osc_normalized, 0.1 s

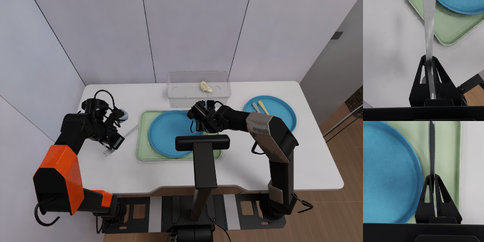R 319 -72 76, 53 -2 -85, -6 -100 -1, 6. L 226 282 138, 29 -23 -93, -64 -77 -1, 8. Camera -156 49 843, 55 -1 -84, -2 -100 -1

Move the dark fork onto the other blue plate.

[0.021, -0.179, 0.001, -0.005, 0.003, -0.181, 1.00, 0.000, 0.000, 0.000, 0.000, 0.000, 0.000, 1.00]
